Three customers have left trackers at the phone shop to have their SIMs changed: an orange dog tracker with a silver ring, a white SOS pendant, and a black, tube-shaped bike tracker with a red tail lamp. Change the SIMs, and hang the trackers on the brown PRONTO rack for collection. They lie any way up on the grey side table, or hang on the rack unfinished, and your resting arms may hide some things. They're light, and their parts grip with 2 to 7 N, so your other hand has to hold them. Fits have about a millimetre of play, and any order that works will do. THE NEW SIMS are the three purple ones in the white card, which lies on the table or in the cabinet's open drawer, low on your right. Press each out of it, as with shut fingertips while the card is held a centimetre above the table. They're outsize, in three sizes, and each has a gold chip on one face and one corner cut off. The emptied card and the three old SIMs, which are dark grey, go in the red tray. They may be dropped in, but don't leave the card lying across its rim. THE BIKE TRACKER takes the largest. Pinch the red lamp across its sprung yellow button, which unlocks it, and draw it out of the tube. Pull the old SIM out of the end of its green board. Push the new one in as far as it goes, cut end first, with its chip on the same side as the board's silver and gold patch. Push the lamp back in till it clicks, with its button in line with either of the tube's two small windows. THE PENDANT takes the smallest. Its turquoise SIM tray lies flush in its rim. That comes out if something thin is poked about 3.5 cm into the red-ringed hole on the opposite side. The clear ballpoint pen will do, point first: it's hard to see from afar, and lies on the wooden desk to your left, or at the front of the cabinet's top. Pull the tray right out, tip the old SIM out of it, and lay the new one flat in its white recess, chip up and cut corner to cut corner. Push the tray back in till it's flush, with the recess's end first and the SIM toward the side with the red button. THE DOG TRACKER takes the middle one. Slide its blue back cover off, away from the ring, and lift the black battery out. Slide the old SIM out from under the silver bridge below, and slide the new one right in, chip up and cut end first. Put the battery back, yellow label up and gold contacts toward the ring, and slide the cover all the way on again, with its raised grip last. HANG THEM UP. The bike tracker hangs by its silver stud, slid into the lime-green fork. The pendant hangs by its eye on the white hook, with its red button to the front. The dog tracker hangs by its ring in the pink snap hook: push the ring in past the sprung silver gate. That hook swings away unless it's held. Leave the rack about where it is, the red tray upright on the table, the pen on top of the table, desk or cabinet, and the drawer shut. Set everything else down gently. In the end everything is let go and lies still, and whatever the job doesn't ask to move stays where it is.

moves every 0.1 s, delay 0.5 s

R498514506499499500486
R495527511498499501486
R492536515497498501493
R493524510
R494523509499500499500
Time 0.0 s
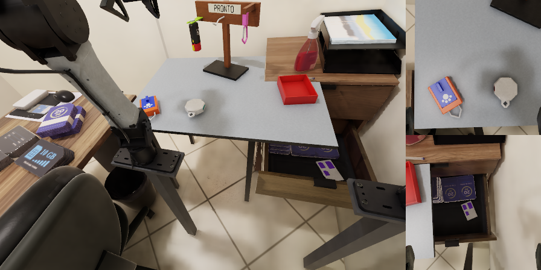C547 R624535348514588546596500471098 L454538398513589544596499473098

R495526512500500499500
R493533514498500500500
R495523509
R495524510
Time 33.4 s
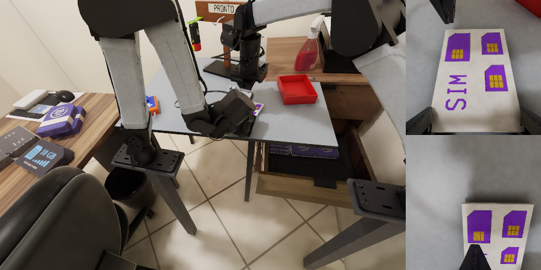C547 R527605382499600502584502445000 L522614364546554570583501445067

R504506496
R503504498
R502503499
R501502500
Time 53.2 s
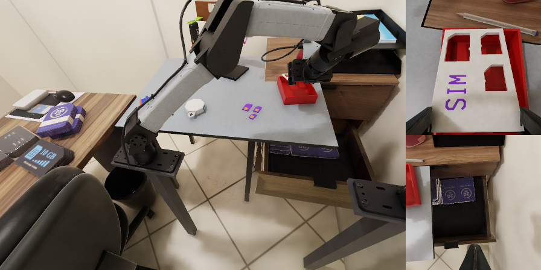C547 R624535348515587547596500471000 L572597386505576565600500492067

L503514498
L502519497
L498520497499502503490
L497521498499502503490
L497520499
L498519499499501502490
L498518499
L498518496499502503490
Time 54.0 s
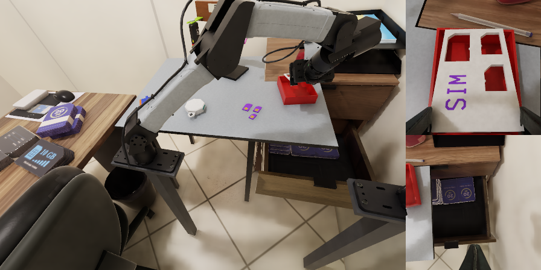C547 R624535348515587547596500471000 L573598386507575566600498492067

L497518494499503504490
L497516493499503504490
L497513495499502504490
L497511497499502503490
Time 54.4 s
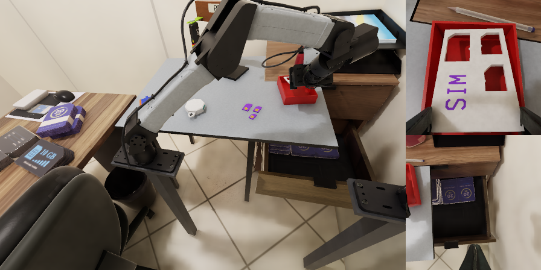C547 R624535348515587547596500471000 L574601386508575566600497492067

L497510499499502503490
L496509499499502503490
L496509499499502503490
L497507499
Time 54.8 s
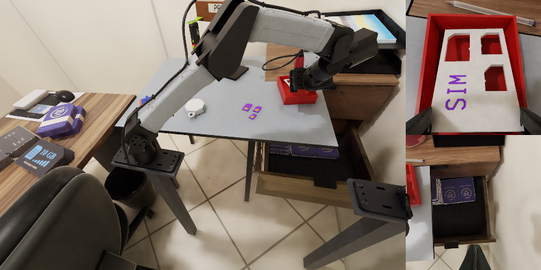C547 R624535348515587547596500471000 L574603385508575566600498491067

L499504499
L500502499
L499502500
hold
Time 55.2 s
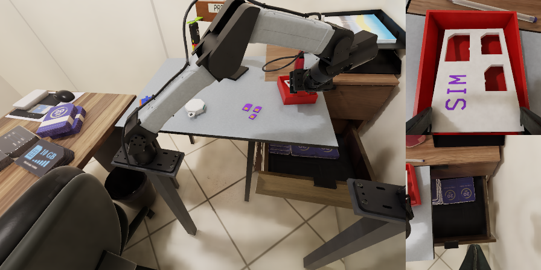C547 R624535348515587547596500471000 L574604385507575566599499490067

hold
hold
L501498500
L501498501
